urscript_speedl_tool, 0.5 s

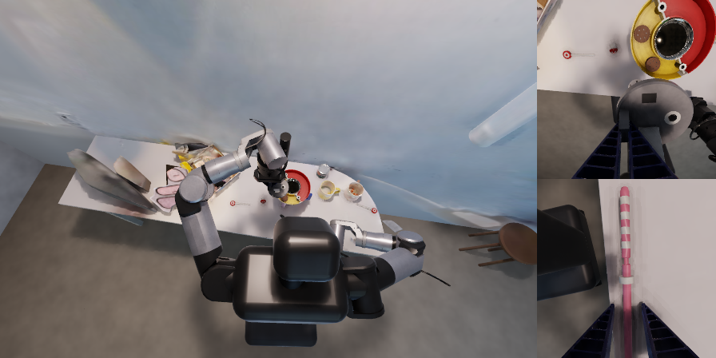R 218 1255 191, -27 96 6, 21 0 98, 33. L -3 902 368, 0 100 0, 100 0 -4, 10. Camera 1270, -1 92 40, 100 1 0

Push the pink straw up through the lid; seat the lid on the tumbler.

speedl(in_tool([-0.001, 0.000, -0.002, 0.00, 0.00, 0.00]), a=5) # right
rq_move(255) # right
speedl(in_tool([-0.020, -0.010, 0.066, -0.42, -0.10, -0.02]), a=5) # left
rq_move(255) # left
